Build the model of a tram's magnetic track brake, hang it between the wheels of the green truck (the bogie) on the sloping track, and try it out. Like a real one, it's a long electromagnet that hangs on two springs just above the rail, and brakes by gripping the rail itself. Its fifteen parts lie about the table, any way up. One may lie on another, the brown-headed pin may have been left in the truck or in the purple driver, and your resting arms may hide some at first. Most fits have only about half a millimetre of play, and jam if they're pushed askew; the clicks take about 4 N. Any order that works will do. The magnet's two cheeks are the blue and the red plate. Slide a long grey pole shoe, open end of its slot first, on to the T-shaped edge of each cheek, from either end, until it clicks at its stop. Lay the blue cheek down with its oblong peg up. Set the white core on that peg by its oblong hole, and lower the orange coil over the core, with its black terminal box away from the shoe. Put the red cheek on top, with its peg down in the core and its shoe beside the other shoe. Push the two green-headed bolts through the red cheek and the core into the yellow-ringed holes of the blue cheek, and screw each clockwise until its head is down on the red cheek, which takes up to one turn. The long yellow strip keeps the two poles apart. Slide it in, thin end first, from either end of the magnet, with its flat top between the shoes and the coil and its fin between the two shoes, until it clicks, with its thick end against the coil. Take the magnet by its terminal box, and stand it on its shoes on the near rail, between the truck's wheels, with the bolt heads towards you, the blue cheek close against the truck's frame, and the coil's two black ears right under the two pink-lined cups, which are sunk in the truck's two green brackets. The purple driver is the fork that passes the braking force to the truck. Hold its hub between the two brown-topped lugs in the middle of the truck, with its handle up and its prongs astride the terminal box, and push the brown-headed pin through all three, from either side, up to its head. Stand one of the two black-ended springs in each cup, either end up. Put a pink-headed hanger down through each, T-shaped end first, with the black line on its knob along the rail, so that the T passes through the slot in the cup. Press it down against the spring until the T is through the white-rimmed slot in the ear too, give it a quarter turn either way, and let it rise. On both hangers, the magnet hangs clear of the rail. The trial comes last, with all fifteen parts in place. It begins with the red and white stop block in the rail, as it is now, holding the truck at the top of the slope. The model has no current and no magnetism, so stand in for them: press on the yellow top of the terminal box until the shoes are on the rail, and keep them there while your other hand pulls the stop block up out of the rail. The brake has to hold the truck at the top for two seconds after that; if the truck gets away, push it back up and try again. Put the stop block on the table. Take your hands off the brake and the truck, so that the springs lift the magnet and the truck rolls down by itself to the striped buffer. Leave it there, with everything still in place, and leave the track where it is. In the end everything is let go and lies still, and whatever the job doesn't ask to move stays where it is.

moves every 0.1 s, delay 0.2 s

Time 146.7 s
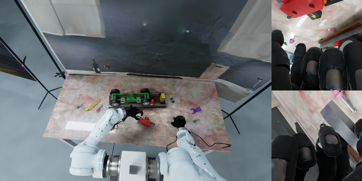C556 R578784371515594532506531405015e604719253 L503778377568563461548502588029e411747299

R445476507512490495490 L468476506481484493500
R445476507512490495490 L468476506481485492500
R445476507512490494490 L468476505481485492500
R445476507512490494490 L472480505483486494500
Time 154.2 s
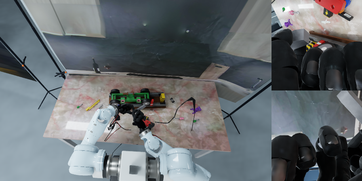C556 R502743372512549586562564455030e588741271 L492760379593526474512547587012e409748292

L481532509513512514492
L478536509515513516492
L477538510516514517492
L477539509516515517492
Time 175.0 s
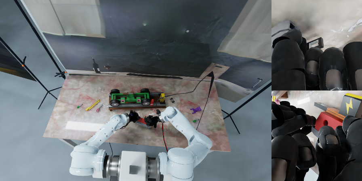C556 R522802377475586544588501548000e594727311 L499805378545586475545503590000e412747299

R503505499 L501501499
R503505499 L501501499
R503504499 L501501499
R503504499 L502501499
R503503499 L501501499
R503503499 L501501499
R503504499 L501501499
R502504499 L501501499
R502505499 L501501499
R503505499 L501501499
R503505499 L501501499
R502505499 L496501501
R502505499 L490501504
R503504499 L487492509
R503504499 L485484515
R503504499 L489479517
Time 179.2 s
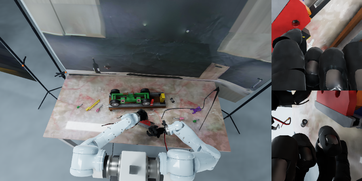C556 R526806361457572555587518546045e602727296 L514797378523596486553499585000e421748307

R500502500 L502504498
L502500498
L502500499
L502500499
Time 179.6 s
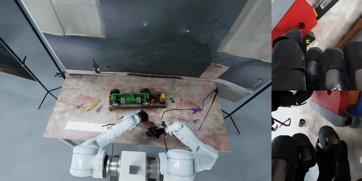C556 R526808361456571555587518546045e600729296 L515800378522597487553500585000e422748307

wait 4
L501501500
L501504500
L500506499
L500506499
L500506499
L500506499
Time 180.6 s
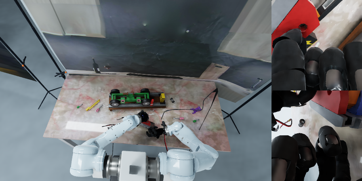C556 R526808361456571555587518546045e600729296 L515801378522597487553499585000e422748307

L499506498
L498506498
L498506498
L497506497
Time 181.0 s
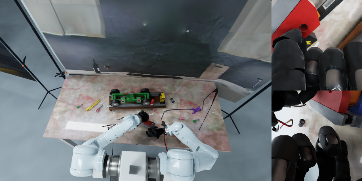C556 R526808361456571555587518546045e600729296 L516802378523596487553498585000e423749307

L497506497
L497506497
L497505497
L497505497
L497505497
L497505497
L497505497
L497506497
L497506497
L497506497
L497506497
L497506497
R499501501 L497506497
R498501501501500499500 L497506497
R497501502 L497506497
R497500501 L497506497
R497500501 L497506497
R497500501 L497507497
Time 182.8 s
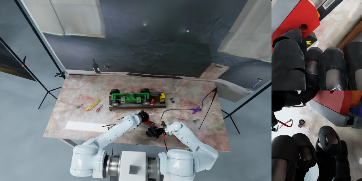C556 R525808361457571556587517546045e600729296 L516802378523596488553498585000e423749307

R496500501 L497507497
R496500502 L497506497
R496500502 L497506497
R496500501 L497506497
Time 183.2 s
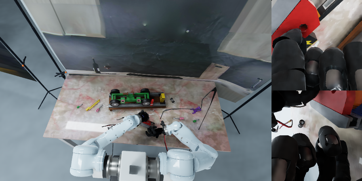C556 R524808362457571555587517546045e600729297 L516802378524596488553498585000e423749307

R496500501 L497506497
R496500501 L497506497
R496500501 L497505497
R496500501 L497505497
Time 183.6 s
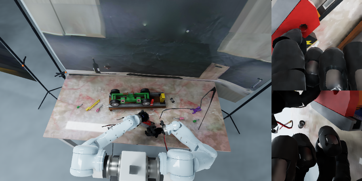C556 R523808362457571556587517546045e599730297 L516802378524596488553498585000e423749307

R495500502 L497505497
R494500502 L497506497
R494500501 L497506496
R500500500 L497507496
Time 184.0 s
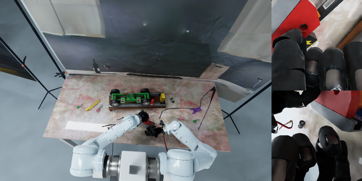C556 R523808362457572555587516546045e599730297 L516802379523596488553498585000e423749307

R500500500 L497507496
L496507498
L496507498
L496507498
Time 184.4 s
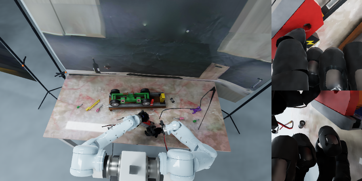C556 R523808362457571555587517546045e599730297 L516802378523596487553498585000e423749307

L496497498
L496486498
L490469501499498500531
L484457506500495499531
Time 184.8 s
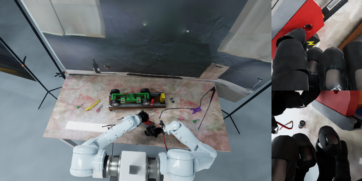C556 R523808362457571555587517546045e599730297 L515801377522596486553500585000e422748307

L471456510501492500518
L463457511501489500500
L463468511501489500500
L467477509501490500500
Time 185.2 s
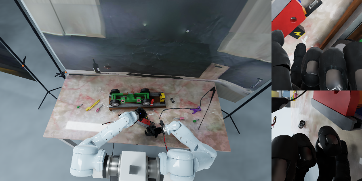C556 R523808362457571555587517546045e599730297 L507786380523596487545501589028e417747307

L468483508500490500500
L479489505500494500500
L477494506500493500500
L469496507500491500500
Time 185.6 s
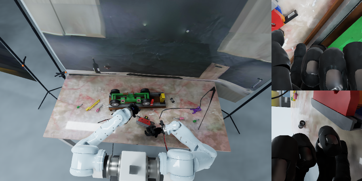C556 R523808362457571555587517546045e599730297 L494777384525596491532500595028e411746305

L463496509500489500500
L476498505500493500500
L476499505500493501500
L469499507500491500500
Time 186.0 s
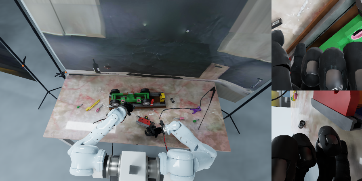C556 R523808362457571555587517546045e599730297 L483775387526596494520500598028e407744302

L463499509500489500500
L476499506500493500500
L476500505500493500500
L469500507500491500500
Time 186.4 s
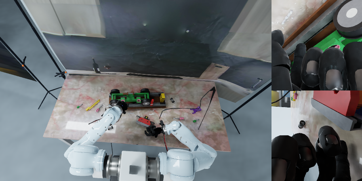C556 R523808362457571555587517546045e599730297 L472775390527596497508500600029e403743299

L463499509500489501500
L476499506500493501500
L476500505499493500500
L468501507499490500500
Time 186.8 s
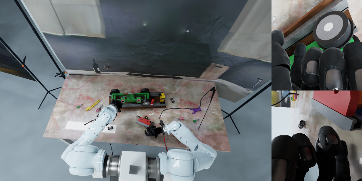C556 R523808362457571555587517546046e599730297 L461775393527596501496500600029e400742297

L461501510500488501500
L475501506500493501500
L475500505500493500500
L469500507499491500500
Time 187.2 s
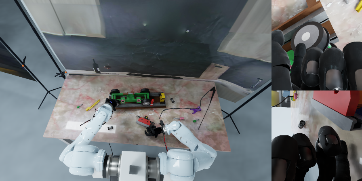C556 R523808362457571555587517546046e599730297 L449775397526596504483501599029e398741296

L462500509499489501500
L475500506500493501500e501501497
L475499506500493500500e501501497
L471501506499490499500
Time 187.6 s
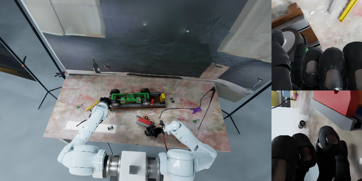C556 R523808362457571555587517546046e599730297 L438775400525596507472501596029e396740295

L463500509500488500500
L475499506500493501500
L475500506500493501500
L469501508500490500500
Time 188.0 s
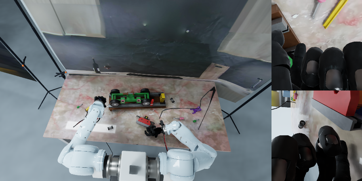C556 R523808363457571555587517546046e599730297 L427775403525596509460502591029e397740295

L462501509500489500500
L475500506500493500500
L477507506500493500500
L473514508500492500500
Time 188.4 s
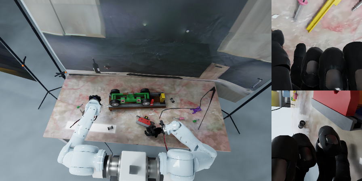C556 R523808363457571555587517546046e599730297 L415776406523596512449502586029e396739296

L468517508499490500500
L480511505500494500500
L484515504500495500500
L481523505500494500500
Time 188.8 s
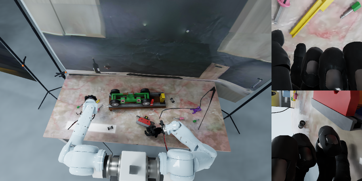C556 R523808363457571555587517546046e599730297 L405781409522597515440502580029e397740297

L479526505499493500500
L485518503499495500500
L488514503500496500500
L489514503500497500500
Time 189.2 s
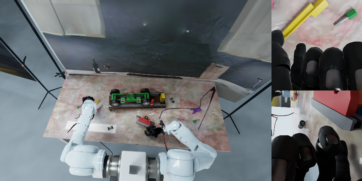C556 R523808363457571555587517546046e599730297 L398790411520597516433502575029e399741298

L490513502500497500500
L492510502500497500500
L493508502
L496504502
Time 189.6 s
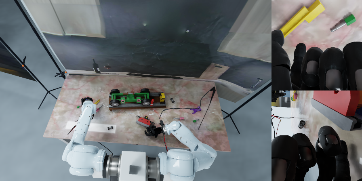C556 R523808363457571555587517546046e599730297 L394795412519597517430501571029e401742299

L497504501500499499500
L497504502
L496505501500498500500
L496505502
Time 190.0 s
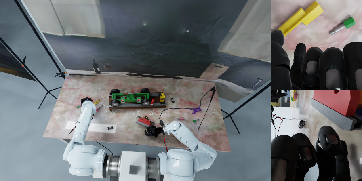C556 R523808363457571555587517546046e599730297 L392797412519597517429502570029e401742300

L496505502
L498502501
hold
hold
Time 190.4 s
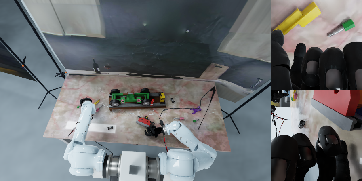C556 R523808363457571555587517546046e599730297 L390799413519597518427501569029e402742301

hold
L502505502500499500500
L503510505500498500500
L504518505500498500500
L504523505501498501500
